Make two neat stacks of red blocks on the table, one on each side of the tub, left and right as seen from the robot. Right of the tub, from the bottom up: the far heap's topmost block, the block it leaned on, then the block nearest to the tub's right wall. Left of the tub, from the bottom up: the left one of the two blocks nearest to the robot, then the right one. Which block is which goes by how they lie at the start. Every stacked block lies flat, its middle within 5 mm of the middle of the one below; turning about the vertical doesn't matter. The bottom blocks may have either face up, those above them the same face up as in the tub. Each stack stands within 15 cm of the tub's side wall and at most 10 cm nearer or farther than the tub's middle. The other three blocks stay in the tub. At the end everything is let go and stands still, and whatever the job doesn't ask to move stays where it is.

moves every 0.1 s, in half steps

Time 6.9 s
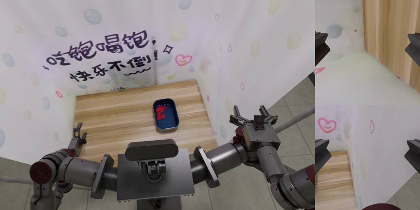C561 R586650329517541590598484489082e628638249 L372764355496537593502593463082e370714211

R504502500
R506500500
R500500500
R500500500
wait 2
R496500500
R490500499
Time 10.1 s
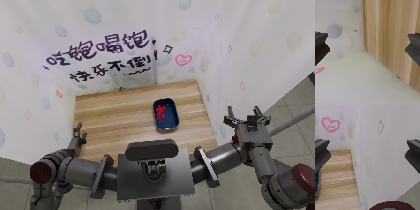C561 R580650329517541589598483489082e624634252 L372764355496537593503593463081e369715211

L556504523503508484489
L578500532506512478492e470540528
L587498537508512473500
L599494540508514471500
L605490545509514469500e490564545
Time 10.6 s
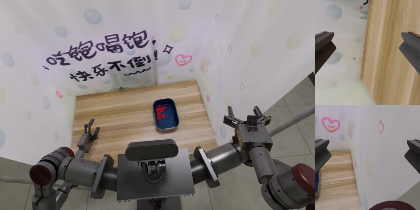C561 R580650329517542589598483489082e624634252 L394765363514531594520592467072e367727219

L611488547509514465500
L618486550507514462500
L622484552505512460500e510576569
L626486552503514458500
L628486553501514458500
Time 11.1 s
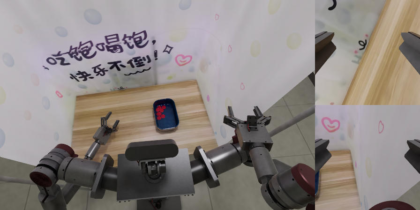C561 R580650329517542589598483489082e624634252 L422763374533520592544583467072e369743232

L628486553499514460500
L626488552495514461500e507560605
L624490554491516463500e503554615
L618492554490520471500
L620490554486520471500
